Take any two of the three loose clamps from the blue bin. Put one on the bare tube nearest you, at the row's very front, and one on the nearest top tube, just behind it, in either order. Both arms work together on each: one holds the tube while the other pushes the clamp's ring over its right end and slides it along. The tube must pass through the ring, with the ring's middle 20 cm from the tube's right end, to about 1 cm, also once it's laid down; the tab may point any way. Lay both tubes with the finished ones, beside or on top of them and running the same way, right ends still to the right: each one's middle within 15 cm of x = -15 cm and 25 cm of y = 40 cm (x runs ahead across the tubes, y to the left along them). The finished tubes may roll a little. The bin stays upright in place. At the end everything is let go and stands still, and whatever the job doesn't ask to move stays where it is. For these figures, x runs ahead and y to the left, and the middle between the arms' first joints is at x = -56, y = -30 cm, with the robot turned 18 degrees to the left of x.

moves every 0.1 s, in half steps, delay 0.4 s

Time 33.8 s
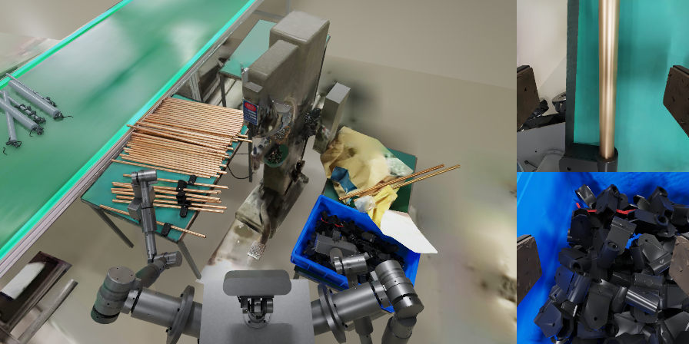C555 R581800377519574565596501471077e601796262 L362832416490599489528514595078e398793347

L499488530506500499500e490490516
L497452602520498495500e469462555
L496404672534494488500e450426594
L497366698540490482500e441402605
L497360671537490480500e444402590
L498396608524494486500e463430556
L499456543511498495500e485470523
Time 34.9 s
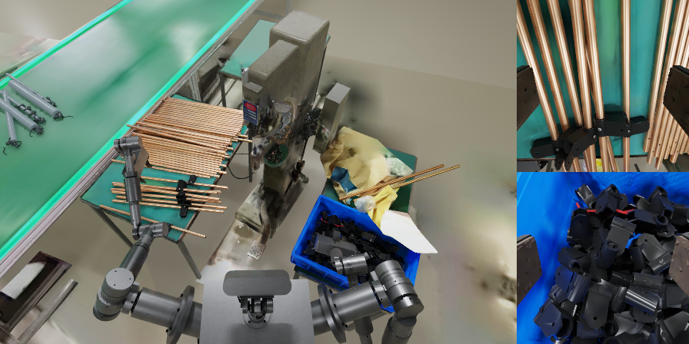C555 R581800377519574565596501471077e601796262 L361802460504598520520479596078e385772370

L499504507e499498503
L497518526503498501500e497494504
L494534547507498501500e496494504
L492548564510498502500e494492505
L490560574512498501500e493488508
L491570576514498502500e493488508
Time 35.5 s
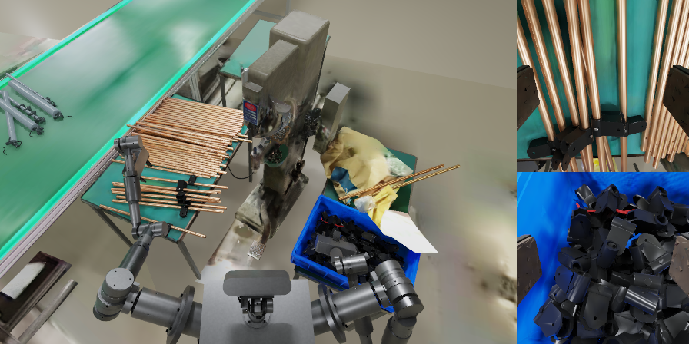C555 R581800377519574565596501471077e601796262 L361803462504598521520479596078e384771370

L492574573514498502500e490488507
L493572566512498501500e489484510
L497566557512498501500e491486509
L498554546512498501500e494492505
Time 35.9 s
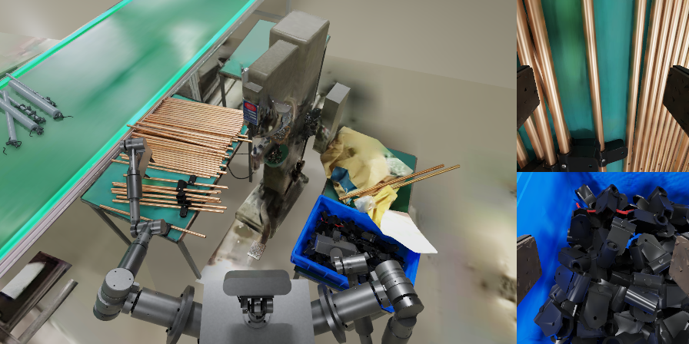C555 R581800377519574565596501471077e601796262 L360814476503596529519471594078e383769371

L499544530509498500500e495494503
L499526516e496496502
L498510505e498498501
hold
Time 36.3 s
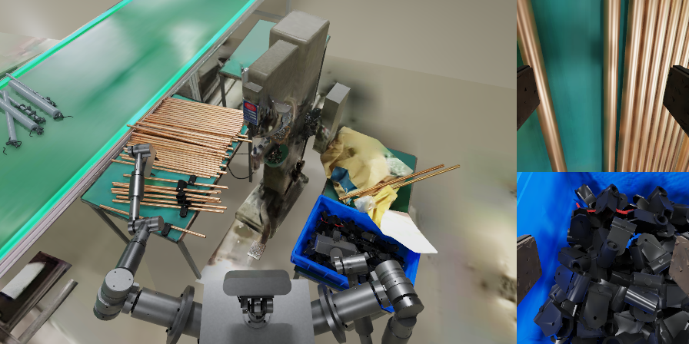C555 R581800377519574565596501471077e601796262 L359829490501592538518462591078e381767373

hold
hold
hold
R512512512496506502500e485510519
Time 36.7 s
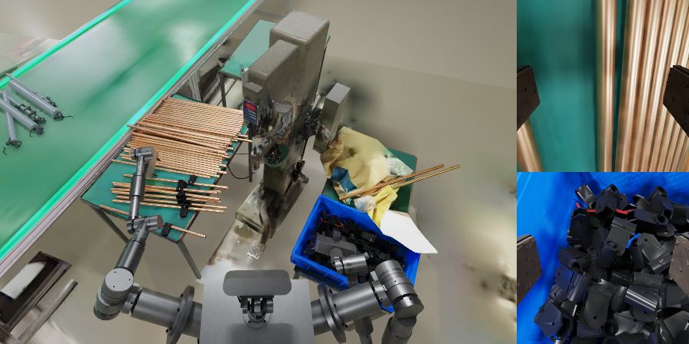C555 R581800377519574565596501471077e600796262 L359834493501591540517460590078e381766373

R537540540490524507500e460526558
R553568563482544513500e434536597
R546582566477550520500e420532618
R523572551477544525500e424518604
R503546530485528519500e449506568
R495516513495510507500e479502526
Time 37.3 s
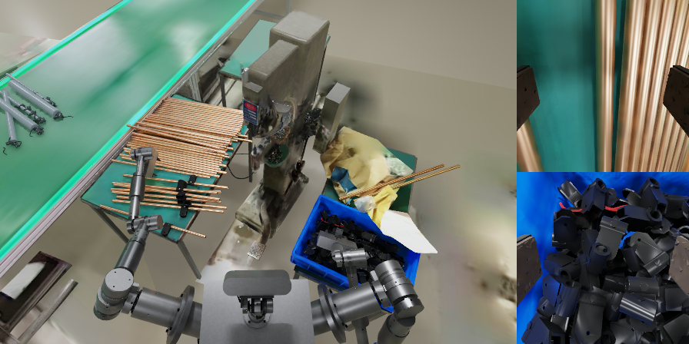C555 R587806382524578557591501459077e595798269 L358834493501591540517460590078e381766373

R499502503
hold
hold
hold
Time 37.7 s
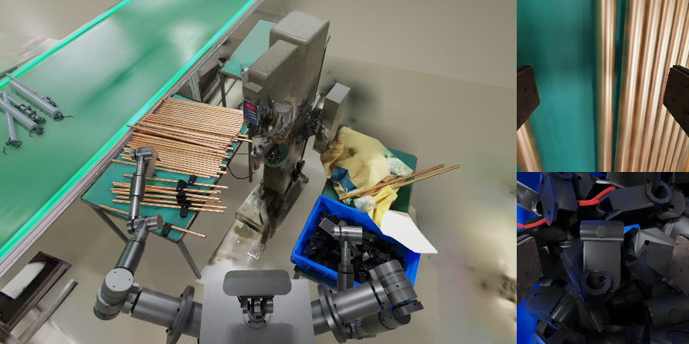C555 R592819391526588539577505436077e583802287 L358834493501591540517460590078e381766373

R500504500500500500496 L501502502502500499493
R498506501 L501504502502500499493
R499508503497500499488e529508514 L502508504500500500483
R501510502496500497489e536508518 L499510507500500500484
R501510502498500496487 L501510506502500499480
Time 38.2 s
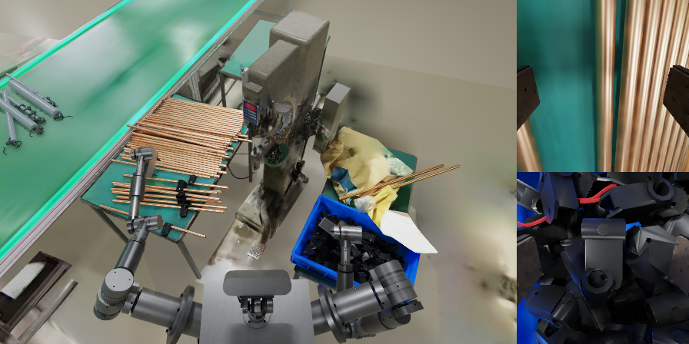C555 R592819391526588539577505436076e583803288 L358834493501591541517460590076e381765374

R499512503498502496489 L499508507503500501484
R499512503496500497486 L501510506503500501480
R499510503497500499489e519504511 L501510506502500499483
R500512500499500498494e522504505 L501512506500500500491
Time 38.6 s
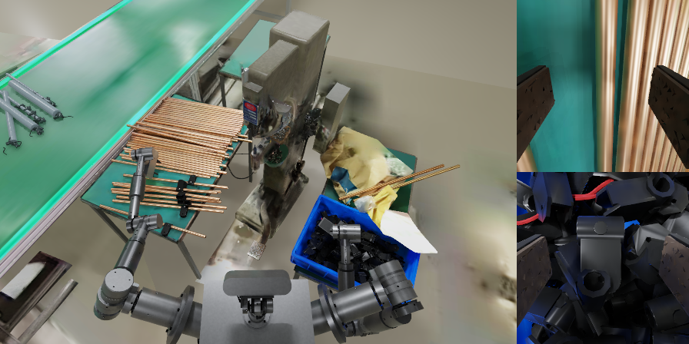C555 R592821391527589537576503436061e587804289 L359836494502591541517459590054e380765374

R500514500 L502512508500502500495
R499516498 L500512509
R499516498 L500512509
R499516498 L501510506500500500494
